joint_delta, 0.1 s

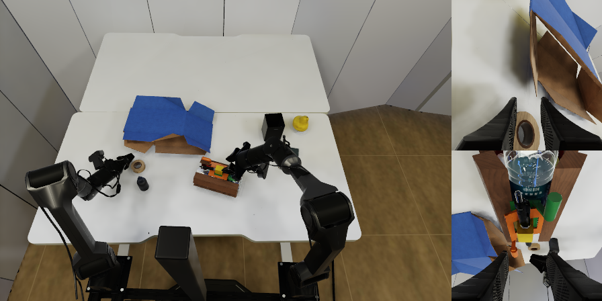R joints 18 101 -67 48 48 95, 336 -63 159, 16 63 -76, -96 26 1, 38. L joints 24 117 -37 54 -57 -64, 410 332 53, 84 -36 -41, 4 -71 70, 23. Camera -144 -48 997, 54 0 -84, 4 -100 3

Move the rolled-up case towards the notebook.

R501495502498494500501 L509519469510453474501
